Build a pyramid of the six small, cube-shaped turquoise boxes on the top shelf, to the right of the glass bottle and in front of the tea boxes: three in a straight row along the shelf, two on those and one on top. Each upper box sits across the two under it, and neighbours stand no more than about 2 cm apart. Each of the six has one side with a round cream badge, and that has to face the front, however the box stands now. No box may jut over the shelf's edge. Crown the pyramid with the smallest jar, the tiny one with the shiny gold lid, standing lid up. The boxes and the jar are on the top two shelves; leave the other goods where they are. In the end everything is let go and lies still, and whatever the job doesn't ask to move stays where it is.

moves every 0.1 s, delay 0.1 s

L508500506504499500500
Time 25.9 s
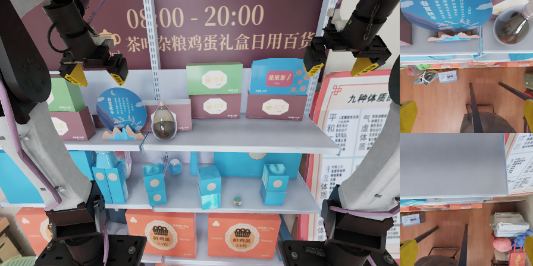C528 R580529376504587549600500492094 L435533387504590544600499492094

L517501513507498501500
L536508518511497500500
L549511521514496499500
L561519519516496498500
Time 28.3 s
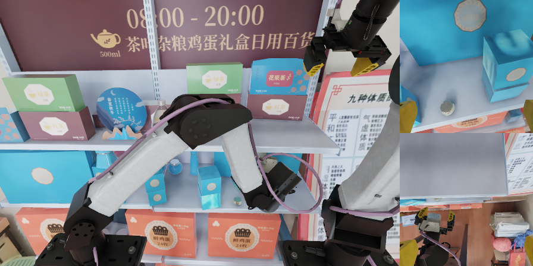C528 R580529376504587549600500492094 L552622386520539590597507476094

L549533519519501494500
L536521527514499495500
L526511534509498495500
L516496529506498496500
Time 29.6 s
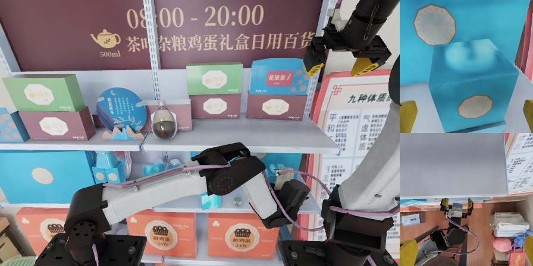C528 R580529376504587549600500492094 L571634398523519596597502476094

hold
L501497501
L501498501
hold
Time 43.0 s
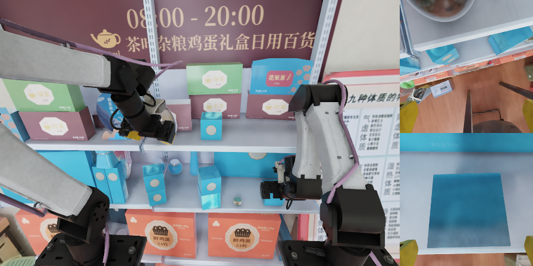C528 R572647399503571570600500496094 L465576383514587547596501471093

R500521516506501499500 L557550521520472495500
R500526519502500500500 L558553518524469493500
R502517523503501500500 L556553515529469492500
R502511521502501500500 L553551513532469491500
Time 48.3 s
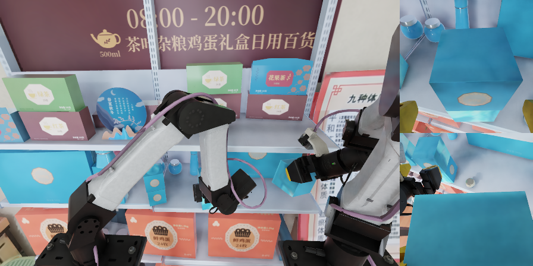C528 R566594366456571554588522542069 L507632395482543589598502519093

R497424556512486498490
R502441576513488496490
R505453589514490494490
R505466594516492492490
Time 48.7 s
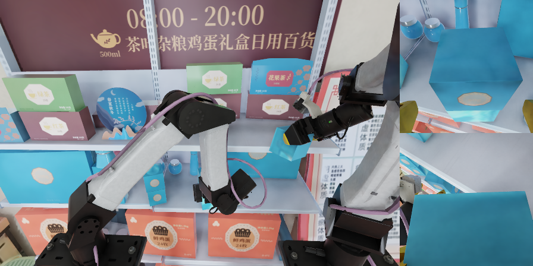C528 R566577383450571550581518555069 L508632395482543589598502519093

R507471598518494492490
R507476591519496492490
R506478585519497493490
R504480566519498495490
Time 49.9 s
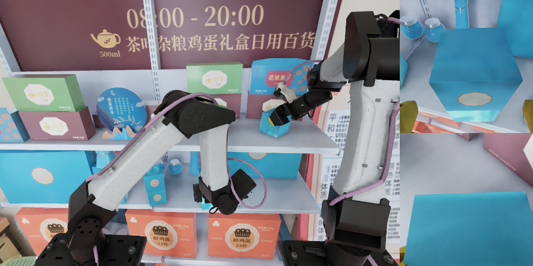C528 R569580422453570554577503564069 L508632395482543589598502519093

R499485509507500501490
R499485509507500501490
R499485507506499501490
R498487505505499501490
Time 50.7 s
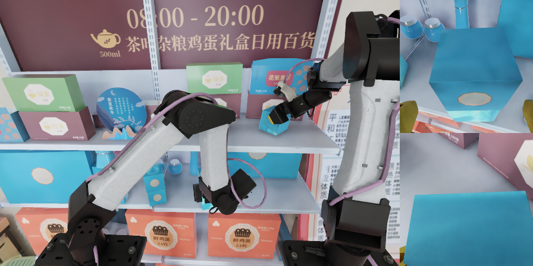C528 R569579424454568557578500563069 L508632395482543589598502519093

R498492499
R499493499
R500494500
R500497500
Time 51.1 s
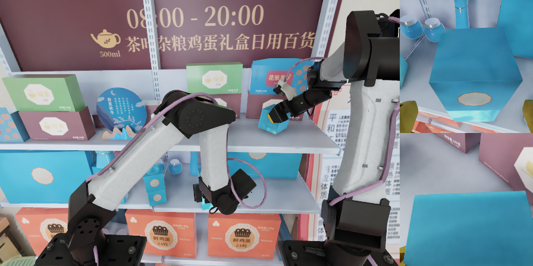C528 R569577424453567558577500564069 L508632395482543589598502519093

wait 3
R501505501
R501509503501500499490
R501514501500500500490
R500519499
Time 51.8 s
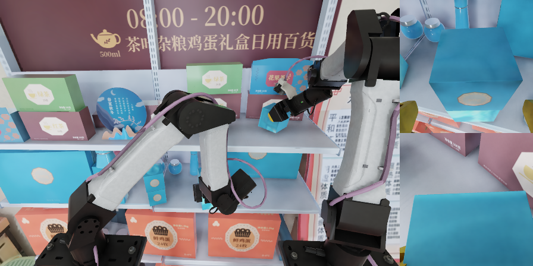C528 R569577425453566559577499564069 L508632395482543589598502519093

R500518498
R500515499
R501511501
R501511501
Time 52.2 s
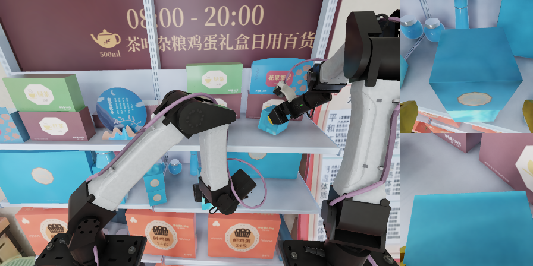C528 R568578424453566559577498564069 L508632395482543589598502519093

R500511500
R500511499
R500511499497500501490
R500511499497500501490
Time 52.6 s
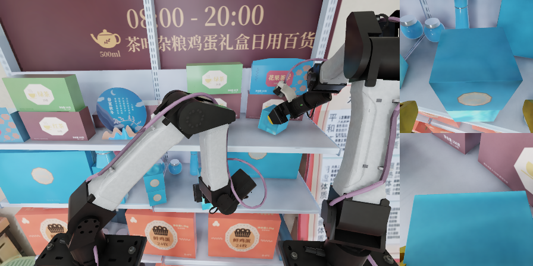C528 R569579424453565559577498564069 L508632395482543589598502519093

R500509499497500500526
R500505500498500500526
R501502500499500500522
R501502499
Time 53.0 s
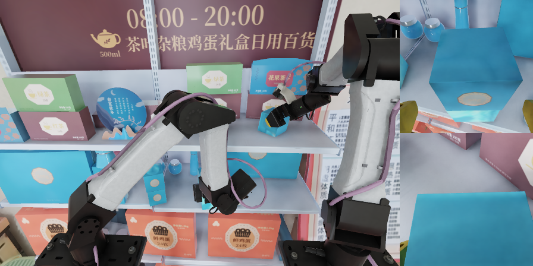C528 R568581424452566558577499564093 L508632395482543589598502519093

R501502499
R501502500
R508491492
R514480484498500500500
R518467475497501501500
R523454468498502500500
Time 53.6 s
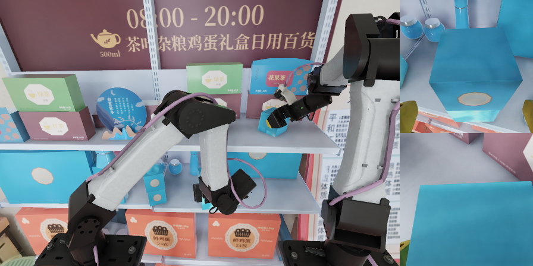C528 R570581422452568555577503564093 L508632395482543589598502519093

R522440467496509500500
R519435467494514500500
R508441477490526500500
R500453484485536500500
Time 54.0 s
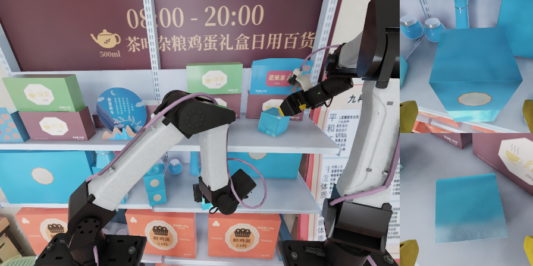C528 R576566415456569558582506556093 L508632395482543589598502519093

R495469490481548500500
R492477496481555500500
R496489497482561498500
R502496498484565496500
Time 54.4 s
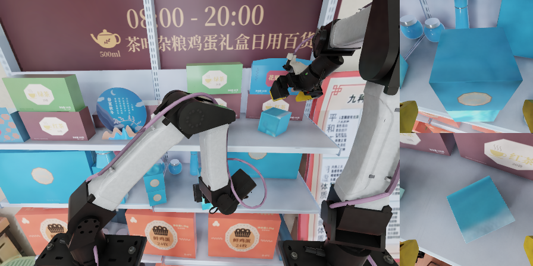C528 R570557414476579557597514521093 L508632395482543589598502519093

R505501498488566494500
R506505498491566492500
R507510499494563490500
R507510499497560488500
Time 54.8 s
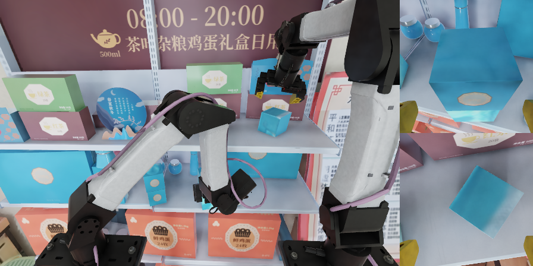C528 R562558416507587549594511468093 L508632395482543589598502519093

R510505503502550487500
R512501507506541487500
R518506509507529488500
R521512511507520490500
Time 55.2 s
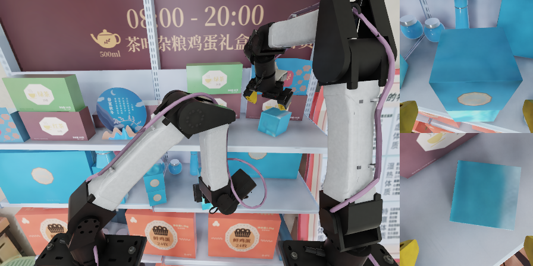C528 R559564419531587538573503432093 L508632395482543589598502519093

R522513506504511491500
R519512503502506492500
R517507500500504492500
R516501500501504493500
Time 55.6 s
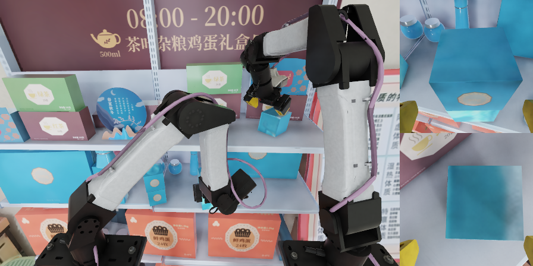C528 R561569421536586536567503426093 L508632395482543589598502519093

R515499499501504493500
R515497499501503493500
R515497498501503493500
R515498498500503493500
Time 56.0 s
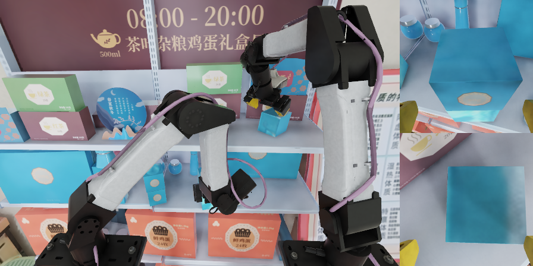C528 R561570421537586536567503426093 L508632395482543589598502519093

R513497498500503494500
R509496499501502495500
R505498499500501497500
R502499499
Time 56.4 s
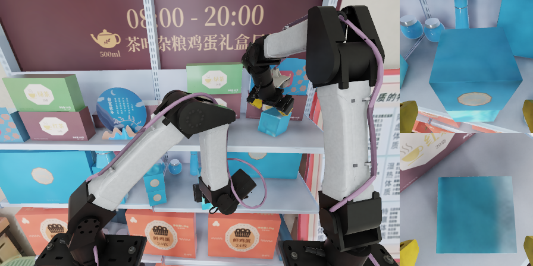C528 R564570421542584535565500424093 L508632395482543589598502519093

hold
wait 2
R501503503501500500500
R504506506502500500500
R507513510
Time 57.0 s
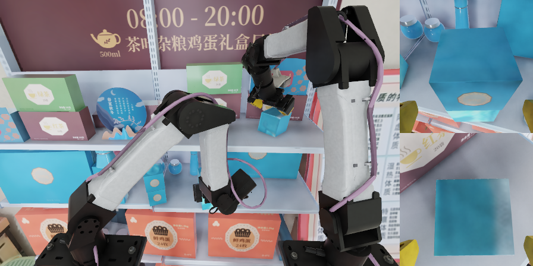C528 R565570421543583535565499424093 L508632395482543589598502519093

R509519514503501501500
R509525515
R508530514501499501500
R505526509499498501500
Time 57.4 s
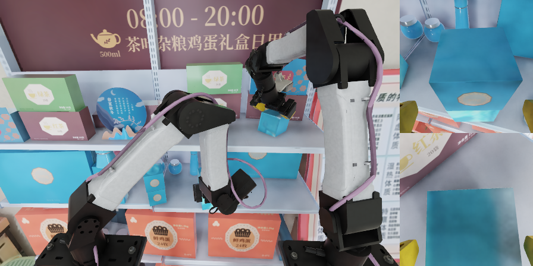C528 R569575423544582536563500422093 L508632395482543589598502519093

R502520506498498501500
R499511504
R497507503
R497506503
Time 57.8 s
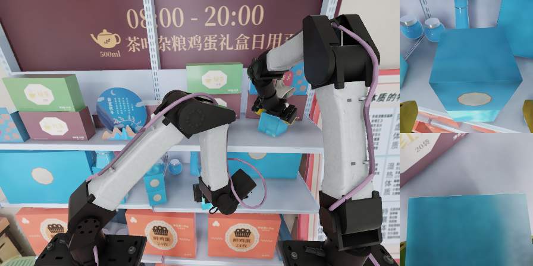C528 R570580424545583534563498422093 L508632395482543589598502519093

R497506502
R497506502
R497506502
R497505501500499502460
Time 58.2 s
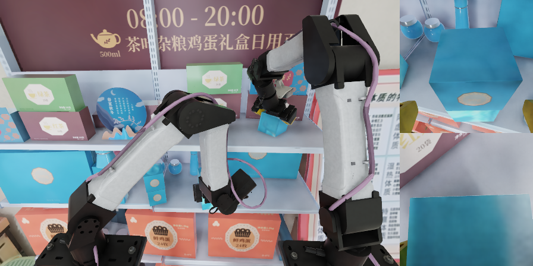C528 R570580424544583535563498423093 L508632395482543589598502519093

R498503500500499502460
R499501500500500501460
R498501500500500501460
R499501500500500501460
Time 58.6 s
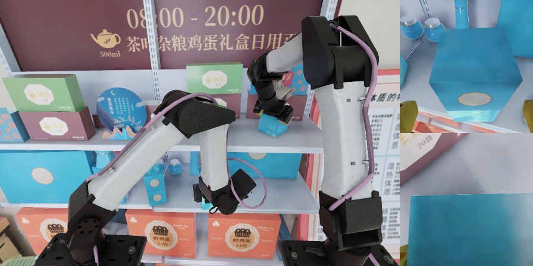C528 R570581425544583535564499423073 L508632395482543589598502519093

R498501500500500501460
R499501500
R499501500
R499500500
hold
R498490499499497501490 L503502504500501499500
R496479497498494501490 L505503508500502498500
R492474499496484501490 L502508516500501499500
R487470501495476501490 L500512522500500502500
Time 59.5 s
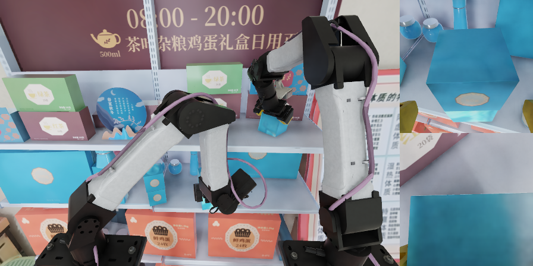C528 R570581425542584535566498425073 L509631395484543589598501517093

R481467502495465501490 L497515522500499502500
R477464503495458501490 L494518517499499502500
R474462502496451501490 L493517507
R474461501497447501490 L496514504
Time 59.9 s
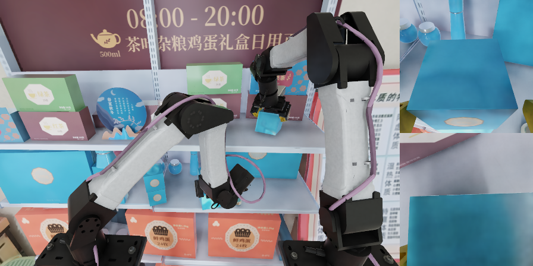C528 R565579424528589537586495449073 L509632401483542589598500518093

R474461500499445502490 L497512503
R473461499500444502490 L496513502
R471464499501444503490 L496513502
R469467499502444504490 L496513502
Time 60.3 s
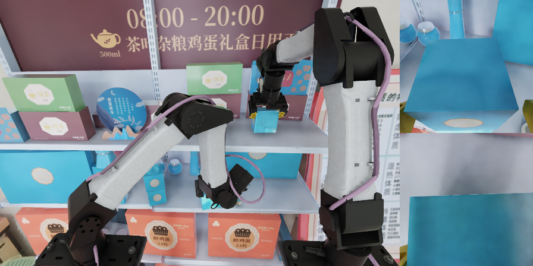C528 R558577423504593536600497497073 L509632401484542589598500518093

R468471497504444505490 L495511502
R468478494504443506490 L497506502
R468485491504443506490 L500501501500500500460
R468489490504443507490 L501499501500500499460
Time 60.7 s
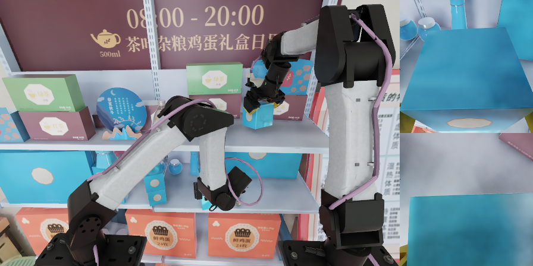C528 R550572422481593533588502547073 L508636402483543589598502518084

R467489488505444508490 L501500500500500500460
R467488486507444509490 L501500500500500500460
R465487486509447510490 L501500500500500500460
R464488485509449511490 L500500500500500500460
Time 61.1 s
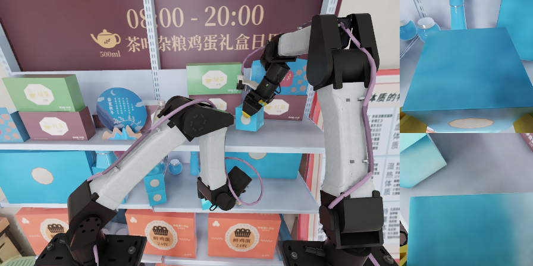C528 R543573420461590519553505585072 L508636402483543589598502518070

R464489490510458510490 L500500499
R466491493510465510490
R468498495507476508490
R471504498505485507490
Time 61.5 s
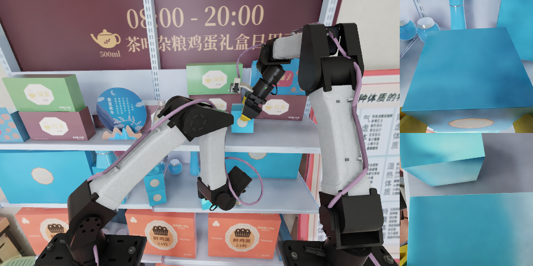C528 R536574419450586509517499598072 L508636402483543589598502518070

R479506497502493505490
R485506495499497504490
R489501495499498503490
R491495497500499503490
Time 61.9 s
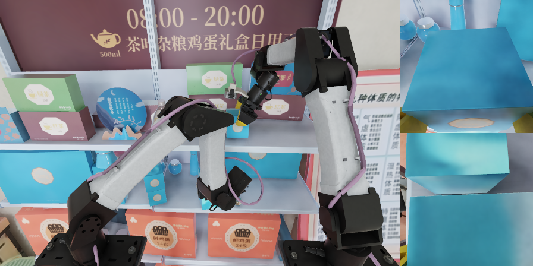C528 R532578418447585506510499599072 L508636402483543589598502518070

R491493497500499503490
R491493496499499503490
R491492496499499503490
R491492496499499503490
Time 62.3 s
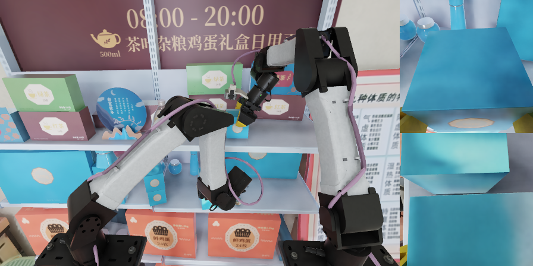C528 R532579418447585507510498599072 L508636402483543589598502518070

R492492496499499503490
R494493498
R497493499
R500494500
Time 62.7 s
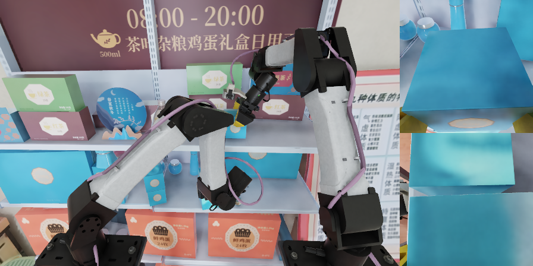C528 R530578418445584505509499600072 L508636402483543589598502518070

R500495501
R501497501
R501497501
R501498501
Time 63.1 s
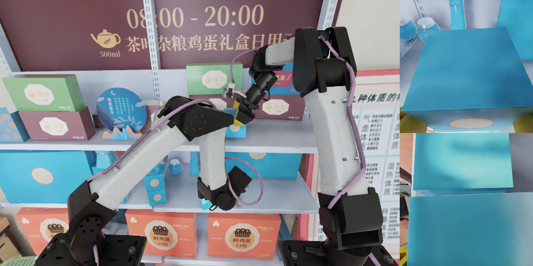C528 R529577418445583505509500600072 L508636402483543589598502518069

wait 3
R500504502502500500490
R500508504
R500513501
R501516498499501500490
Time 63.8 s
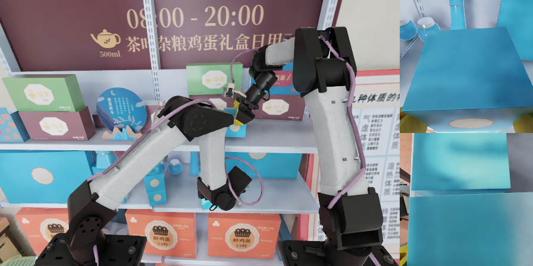C528 R529577418445583506509499600072 L508636402483543589598502518069

R501514496
R501507498
R500503500
R500503499
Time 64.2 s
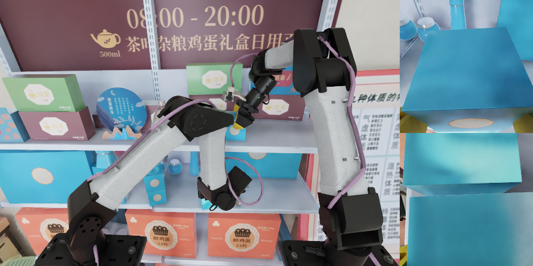C528 R529581418445583505509500600072 L508636402483543589598502518069

R500503499
R501503499
R501503498
R500502498
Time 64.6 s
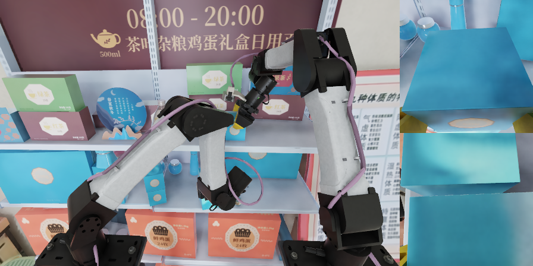C528 R529581418445583506510500600072 L508636402483543589598502518069

R500503498499499500523
R500503499499499500523
R501503499499500500520
R501503499
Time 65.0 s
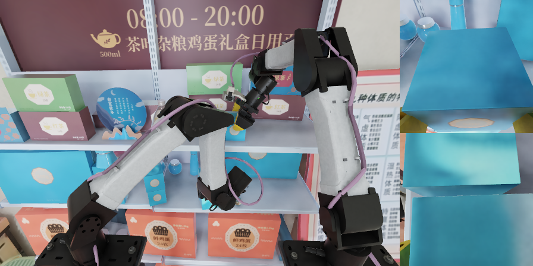C528 R529580418444583506510499600093 L508636402483543589598502518069

R501503499
hold
R509493496497500499500
R517484492495500499500
